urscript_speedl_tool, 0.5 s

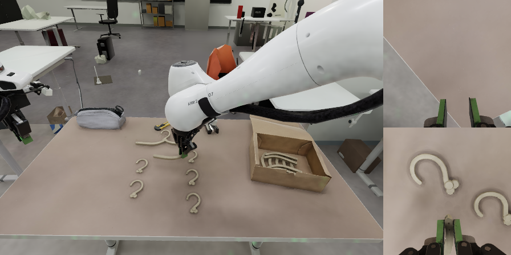R -17 514 515, 0 100 0, 56 1 -83, 9. L -503 394 447, 0 100 0, 86 0 -50, 29. Camera 577, 2 60 80, 100 -3 0

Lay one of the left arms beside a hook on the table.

speedl(in_tool([0.001, 0.000, 0.087, 0.00, 0.00, 0.00]), a=5) # right
rq_move(255) # right
speedl(in_tool([0.000, 0.000, 0.000, 0.00, 0.00, 0.00]), a=5) # left
rq_move(165) # left
